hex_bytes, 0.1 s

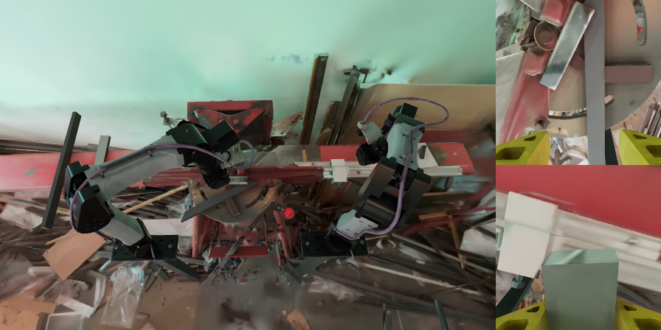R 387 802 450, -3 98 22, 95 -4 32, 33. L -105 748 363, 14 98 14, 45 7 -89, 41. Camera 919, -2 88 47, 100 2 0

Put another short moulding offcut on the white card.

7F98C780B7ED7F785EFFF8328048468297F789A921
